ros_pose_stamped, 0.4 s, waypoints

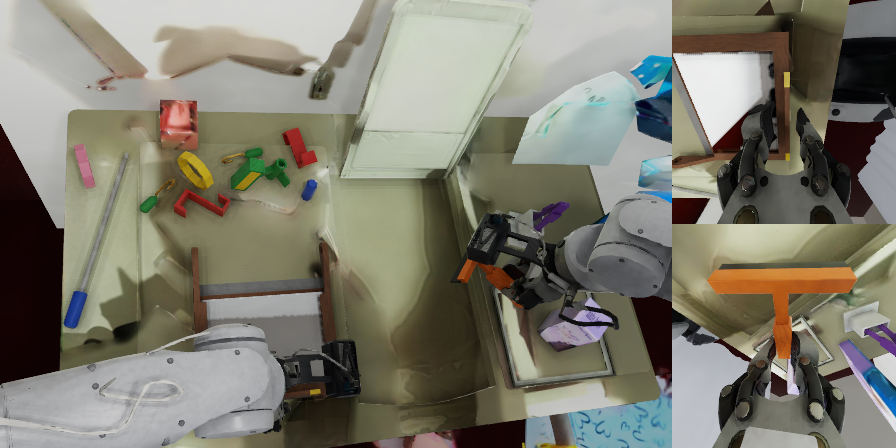R 349 -291 108, 7 7 -100, 80 -60 1, 20. L 225 61 39, 2 -34 -94, -100 -3 -1, 27. Camera 157 193 866, 35 -26 -90, -10 -97 24
right_pose: {position: {x: 0.3489, y: -0.2909, z: 0.1077}, orientation: {x: -0.892, y: -0.449, z: -0.047, w: 0.015}}
right_gripper: {position: 0.0199}
left_pose: {position: {x: 0.2246, y: 0.0607, z: 0.0394}, orientation: {x: 0.708, y: -0.685, z: 0.126, w: 0.119}}
left_gripper: {position: 0.0272}

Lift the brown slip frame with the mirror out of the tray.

right_pose: {position: {x: 0.3128, y: -0.2730, z: 0.0708}, orientation: {x: -0.869, y: -0.494, z: -0.010, w: 0.000}}
right_gripper: {position: 0.0000}
left_pose: {position: {x: 0.2228, y: 0.0735, z: 0.0738}, orientation: {x: 0.708, y: -0.685, z: 0.125, w: 0.120}}
left_gripper: {position: 0.0276}
